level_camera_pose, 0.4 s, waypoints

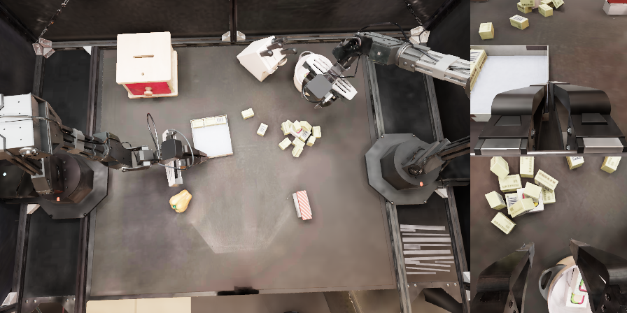R 212 833 346, -33 91 -26, -73 -7 68, 41. L -88 890 196, 90 43 14, 15 -1 -99, 1. Camera 917, 0 98 22, 100 0 0
R553708337467591474427493568041 L478722299590543514515499401001

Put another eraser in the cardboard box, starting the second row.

R542708326467585460417494556040 L478722299589542514515499401000
